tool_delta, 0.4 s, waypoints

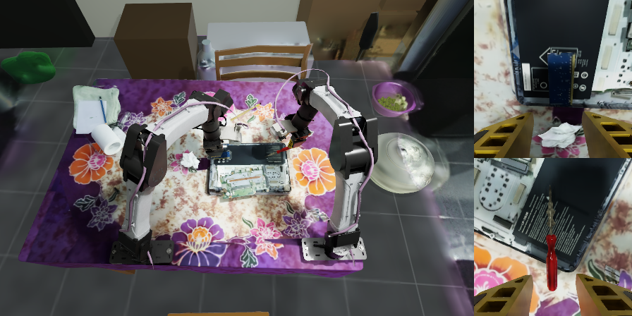R 181 807 532, -30 94 -14, -46 -2 89, 37. L -84 810 506, 6 100 1, 7 1 -100, 43. Camera 896, -1 87 49, 100 1 0

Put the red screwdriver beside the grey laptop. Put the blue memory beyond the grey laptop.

R501498502502501501499 L502502501499501500501
